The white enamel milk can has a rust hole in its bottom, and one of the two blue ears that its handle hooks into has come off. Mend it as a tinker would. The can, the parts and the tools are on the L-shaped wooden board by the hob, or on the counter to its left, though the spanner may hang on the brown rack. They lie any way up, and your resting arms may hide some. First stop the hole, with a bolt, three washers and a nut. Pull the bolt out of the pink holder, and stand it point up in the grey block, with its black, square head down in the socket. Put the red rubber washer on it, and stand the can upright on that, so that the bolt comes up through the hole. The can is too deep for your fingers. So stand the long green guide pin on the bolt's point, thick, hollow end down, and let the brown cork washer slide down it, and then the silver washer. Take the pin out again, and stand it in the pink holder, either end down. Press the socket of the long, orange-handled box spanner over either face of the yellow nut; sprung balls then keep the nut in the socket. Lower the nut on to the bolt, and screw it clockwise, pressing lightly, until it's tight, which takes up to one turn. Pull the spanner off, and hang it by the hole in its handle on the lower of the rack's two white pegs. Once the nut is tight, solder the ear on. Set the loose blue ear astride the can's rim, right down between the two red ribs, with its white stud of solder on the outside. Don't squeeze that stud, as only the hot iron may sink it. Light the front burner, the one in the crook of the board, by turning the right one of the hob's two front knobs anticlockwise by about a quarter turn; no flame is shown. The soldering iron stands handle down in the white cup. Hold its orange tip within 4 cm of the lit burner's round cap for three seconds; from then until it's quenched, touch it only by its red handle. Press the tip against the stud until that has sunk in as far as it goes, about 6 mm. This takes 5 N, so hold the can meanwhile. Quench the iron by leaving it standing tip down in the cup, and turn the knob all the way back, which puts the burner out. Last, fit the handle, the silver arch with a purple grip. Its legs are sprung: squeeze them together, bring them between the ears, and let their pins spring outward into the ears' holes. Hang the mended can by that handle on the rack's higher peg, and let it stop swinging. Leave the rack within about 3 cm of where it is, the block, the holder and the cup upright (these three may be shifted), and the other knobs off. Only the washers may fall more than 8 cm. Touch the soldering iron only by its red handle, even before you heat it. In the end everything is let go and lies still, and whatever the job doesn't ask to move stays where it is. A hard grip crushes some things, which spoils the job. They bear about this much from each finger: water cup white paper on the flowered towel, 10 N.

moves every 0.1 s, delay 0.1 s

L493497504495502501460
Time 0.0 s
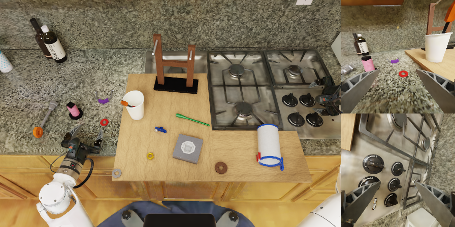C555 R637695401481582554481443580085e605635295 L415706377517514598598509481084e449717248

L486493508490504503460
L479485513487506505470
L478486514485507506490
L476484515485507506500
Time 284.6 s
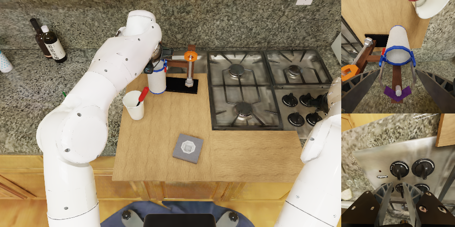C555 R645702391520594528403515519024e584618306 L482658426502580560400496508082e451602308

hold
hold
hold
hold
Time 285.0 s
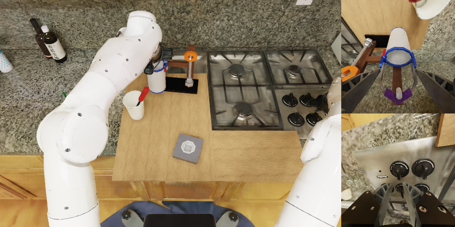C555 R645702391520594528403515519024e584618306 L482659426502580559400496508082e451601308

hold
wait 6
L500490495503500500500
L500480489506500499500
L500470483507500499500
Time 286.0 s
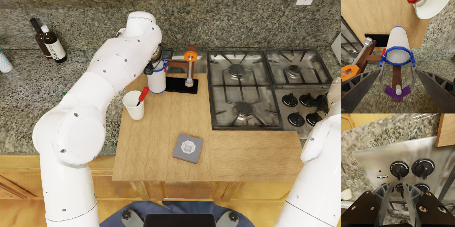C555 R645702391520594528403515519024e584618306 L481655424502578563400496507082e449598304

L500467479507500500500
L502467480508501500500
L502469481508501500500
L501483489504501500500
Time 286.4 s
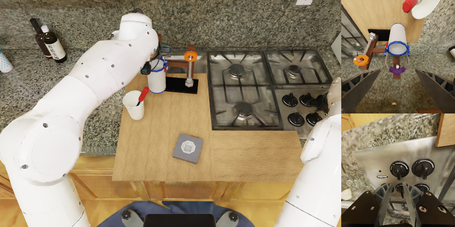C555 R645702391520594528403515519024e584618306 L480642417502570571400496507082e444590295

L503494496
L502501500
L502501500
L502501499
L502501499
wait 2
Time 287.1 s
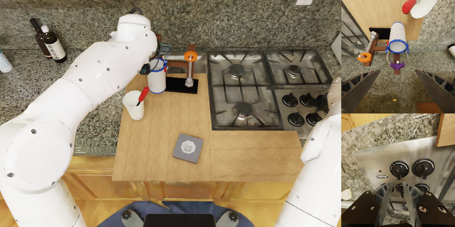C555 R645702391520594528403515519024e584618306 L481640416502570572400496507082e442588292

hold
hold
hold
hold
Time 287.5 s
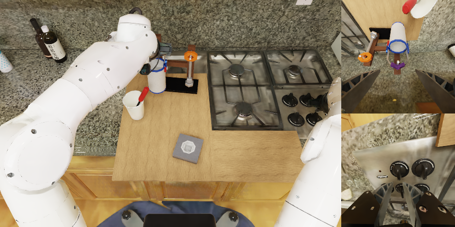C555 R645702391520594528403515519024e584618306 L481640416502570572400496507082e442588292

hold
hold
hold
hold
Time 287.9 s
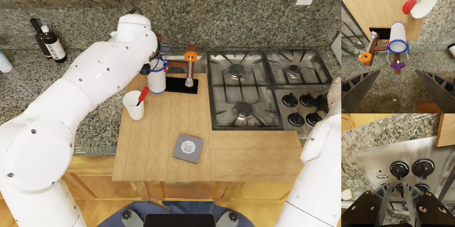C555 R645702391520594528403515519024e584618306 L481640416502570572400496507082e442588292

hold
hold
hold
hold
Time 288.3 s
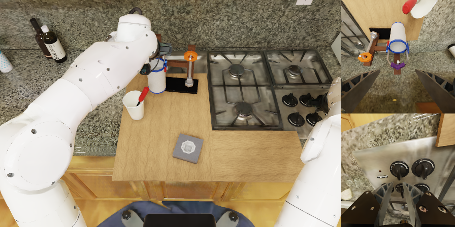C555 R645702391520594528403515519024e584618306 L481640415502570572400496508082e442588292

done
